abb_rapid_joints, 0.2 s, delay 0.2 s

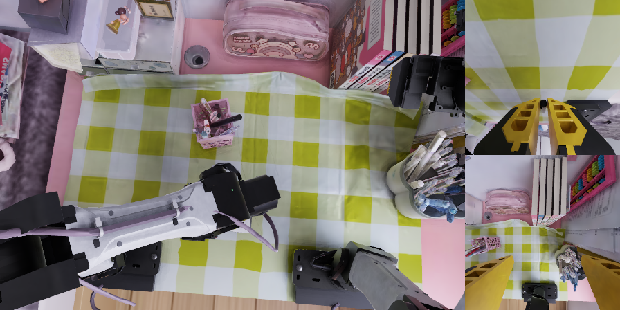R joints -12 76 97 -84 -6 -11, 272 -272 319, 47 2 -88, 1 -100 -2, 94. L joints -67 89 49 -64 -6 23, 90 70 51, 1 27 -96, -100 1 -1, 9. Camera 49 -8 801, 21 2 -98, 7 -100 0
T_ROB_R: MoveAbsJ [-12.4,75.9,97.3,-83.9,-6.4,-10.9], vmax, fine, tool0;
T_ROB_R: g_MoveTo 94.0;
T_ROB_L: MoveAbsJ [-67.1,89.0,48.9,-64.3,-6.4,23.0], vmax, fine, tool0;
T_ROB_L: g_MoveTo 8.9;

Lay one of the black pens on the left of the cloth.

T_ROB_L: MoveAbsJ [-67.2,91.5,45.1,-59.4,-5.7,22.5], vmax, fine, tool0;
T_ROB_L: g_MoveTo 2.4;
